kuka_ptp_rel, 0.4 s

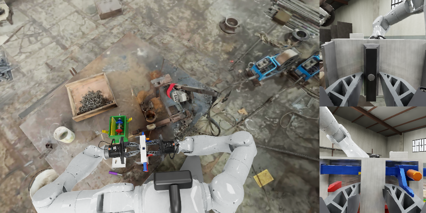R joints -26 -50 -29 -105 55 -51 11, 238 111 226, -5 97 24, 100 5 1, 32. L joints 90 -6 -46 -102 -70 -43 -65, 242 156 219, 5 -100 2, -100 -5 0, 22. Camera 51 39 1213, 41 -2 -91, -5 -100 -1

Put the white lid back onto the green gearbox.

R: PTP_REL {A1 0.24, A2 -0.05, A3 -0.13, A4 0.06, A5 0.79, A6 0.13, A7 0.45}
R: GRIP(47.1)
L: PTP_REL {A1 -0.17, A2 -0.06, A3 0.08, A4 0.08, A5 -0.01, A6 -0.06, A7 -0.44}
L: GRIP(0.0)
